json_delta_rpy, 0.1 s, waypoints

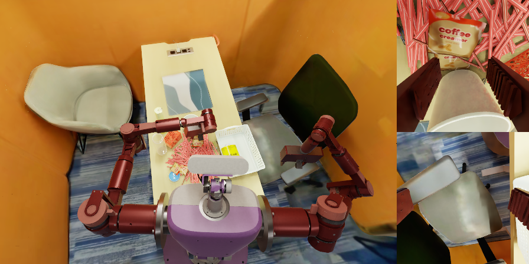R 308 -417 165, -2 -2 -100, 3 100 -3, 92. L 497 70 78, 9 18 -98, -30 94 15, 43. Camera -91 45 1225, 47 1 -88, 2 -100 0

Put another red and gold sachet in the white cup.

{"right": {"position": {"x": 0.0, "y": -0.4, "z": 0.3}, "rotation": {"roll": -0.1, "pitch": 0.0, "yaw": 0.0}}, "left": {"position": {"x": -2.5, "y": -1.4, "z": -4.8}, "rotation": {"roll": -1.4, "pitch": 1.3, "yaw": -3.4}, "grip": 0.90}}
